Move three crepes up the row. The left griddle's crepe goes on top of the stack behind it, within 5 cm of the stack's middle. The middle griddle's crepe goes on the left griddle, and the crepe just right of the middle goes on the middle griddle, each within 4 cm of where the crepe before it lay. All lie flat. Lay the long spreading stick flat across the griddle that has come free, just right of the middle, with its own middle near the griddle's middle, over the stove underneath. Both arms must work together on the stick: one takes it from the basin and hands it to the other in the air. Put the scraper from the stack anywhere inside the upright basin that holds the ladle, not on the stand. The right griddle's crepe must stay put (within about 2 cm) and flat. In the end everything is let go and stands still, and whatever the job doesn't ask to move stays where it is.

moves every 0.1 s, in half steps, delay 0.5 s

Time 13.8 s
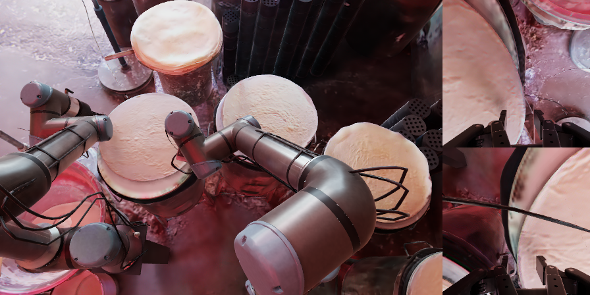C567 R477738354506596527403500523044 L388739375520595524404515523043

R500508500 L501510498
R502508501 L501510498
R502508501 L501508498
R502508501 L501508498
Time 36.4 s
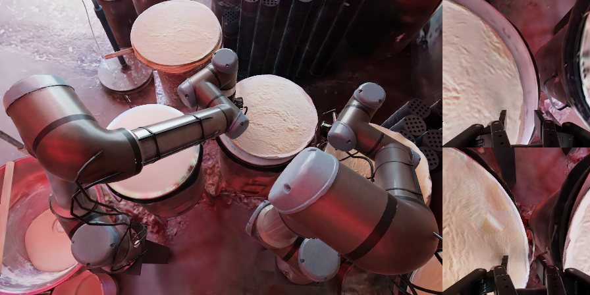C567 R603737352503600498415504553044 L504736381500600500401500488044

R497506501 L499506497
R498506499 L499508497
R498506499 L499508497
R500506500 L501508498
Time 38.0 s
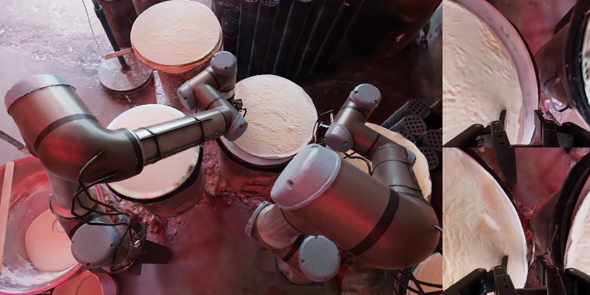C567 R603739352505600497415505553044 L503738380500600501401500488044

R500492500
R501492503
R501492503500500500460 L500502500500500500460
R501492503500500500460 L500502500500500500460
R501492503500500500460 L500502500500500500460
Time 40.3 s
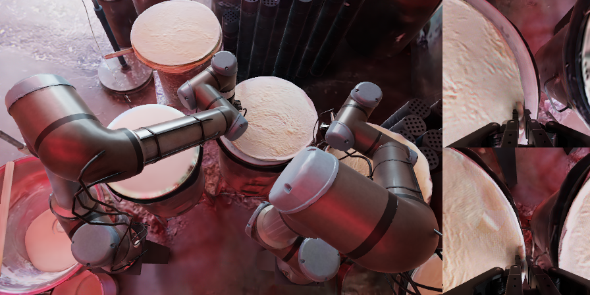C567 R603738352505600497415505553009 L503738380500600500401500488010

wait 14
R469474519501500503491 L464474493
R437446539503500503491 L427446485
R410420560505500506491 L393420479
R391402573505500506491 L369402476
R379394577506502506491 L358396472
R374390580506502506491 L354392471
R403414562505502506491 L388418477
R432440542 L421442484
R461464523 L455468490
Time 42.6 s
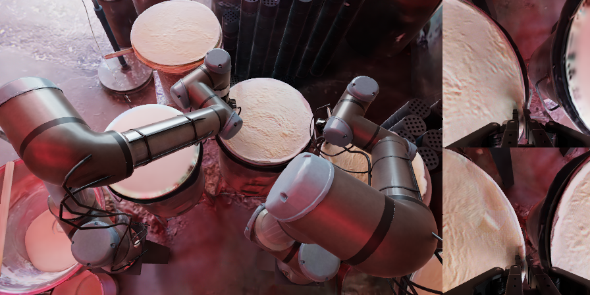C567 R597733356503600498415504553009 L496733379500600500401500488010

R481480513 L477484495
R492490506 L489492496
R496494505 L494496498
R499496502 L496496499
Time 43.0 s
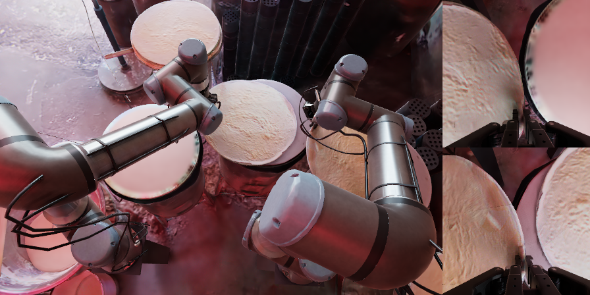C567 R583721364501600500415501553009 L480721376500600500401500488010

hold
hold
hold
hold
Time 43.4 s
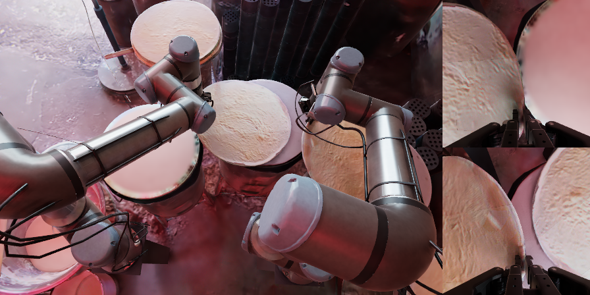C567 R579718366500600500416500554009 L476718375500600500401500488010

L479506506
L422518515
L335536524
L242554519
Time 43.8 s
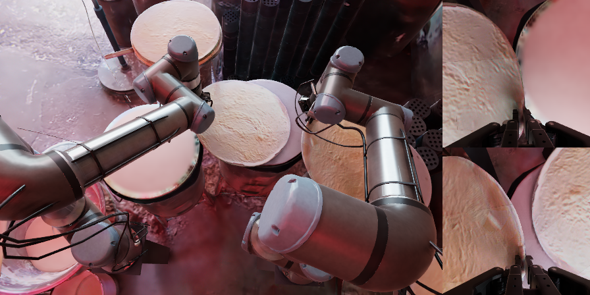C567 R579718367500600500416500554009 L476718375500600500401500488010

L273546514
L218558491
L288544486
L241556456
L305542461
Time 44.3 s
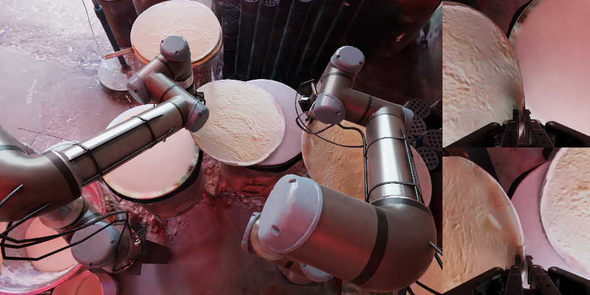C567 R580718367500600500416500554009 L464721377500600500401500488010

L266552430
L256558404
L304546417
L318546407
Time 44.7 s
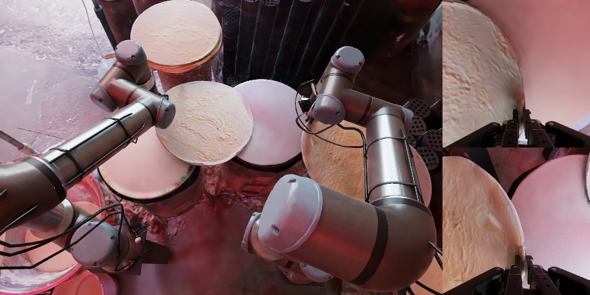C567 R580718367500600500416500554009 L436726377500600500401500488010

L361536421
L405526441
L441516462
L469508480
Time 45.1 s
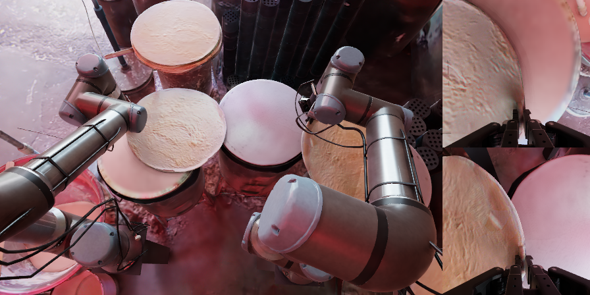C567 R580718367500600500416500554009 L409732370500600500401500488010

L484504491
L493502496
hold
hold
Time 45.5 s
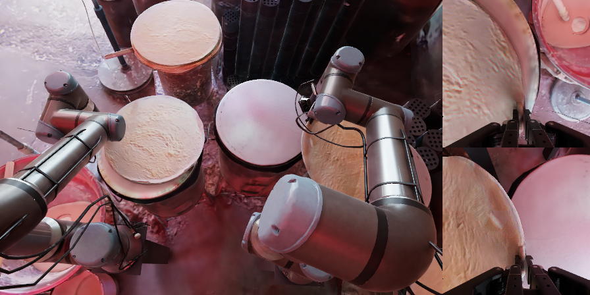C567 R580718367500600500416500554009 L390737360500600500401500488010

hold
hold
hold
R488500517
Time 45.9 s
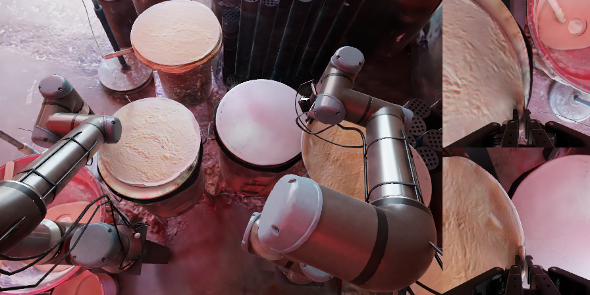C567 R580718367500600500416500554009 L387738358500600500401500488010

R455504563
R398512625
R323530688
R339528663
R276550685
R324542633
R262566643
R312554604
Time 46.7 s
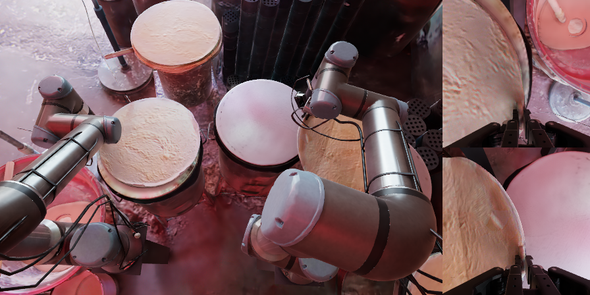C567 R572718376500600500416500554009 L387738358500600500401500488010

R261574605
R317558574
R294568567
R323562549
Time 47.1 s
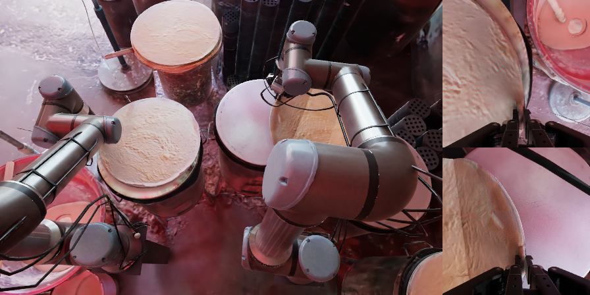C567 R552723394500600500416500554009 L387738358500600500401500488010

R366548533
R412532519
R451518510
R475510505
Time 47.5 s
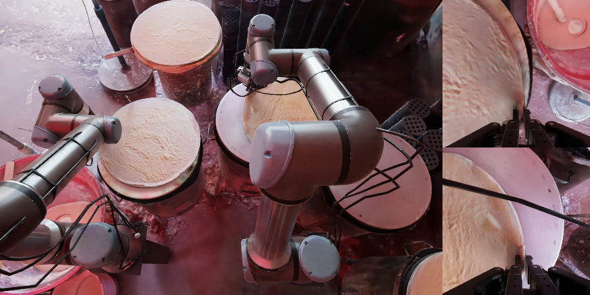C567 R527730407500600500416500554009 L387738358500600500401500488010

R489506503
R496504501
hold
hold
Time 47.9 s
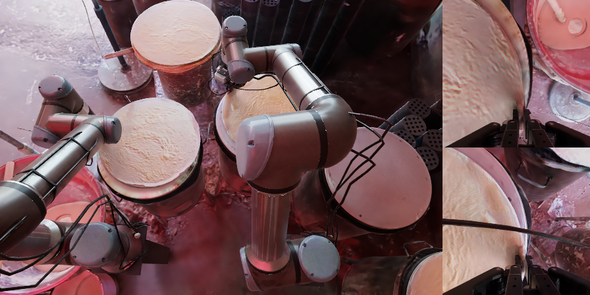C567 R508736412500600500416500554009 L387738358500600500401500488010

hold
hold
R503498499498500499540 L500498500500500500540
R503498499498500499540 L500498500500500500540
